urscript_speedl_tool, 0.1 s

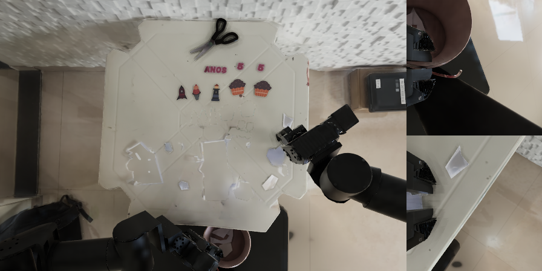R 195 882 32, 0 100 1, 54 0 -84, 23. L -17 931 -312, 47 72 -51, -56 -20 -80, 10. Camera 895, -5 100 7, 100 5 0

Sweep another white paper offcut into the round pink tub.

speedl(in_tool([-0.069, -0.001, 0.005, -0.06, 0.02, -0.03]), a=5) # right
rq_move(180) # right
speedl(in_tool([0.000, 0.000, 0.000, 0.00, 0.00, 0.00]), a=5) # left
rq_move(255) # left
